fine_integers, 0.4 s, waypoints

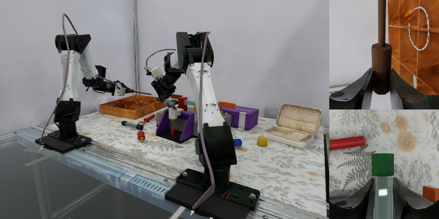R 421 136 114, 33 71 -62, 93 -13 34, 21. L 456 399 129, 81 -53 -24, -26 4 -96, 20. Camera -482 -471 350, 81 53 -26, 55 -84 -1
42075,13619,11439,-18160,-18458,-11852,2100,45620,39878,12853,-11151,18156,-15101,1993

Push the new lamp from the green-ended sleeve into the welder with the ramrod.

42148,13445,12079,-18070,-18414,-12040,0,45618,39931,12789,-11140,18152,-15103,0
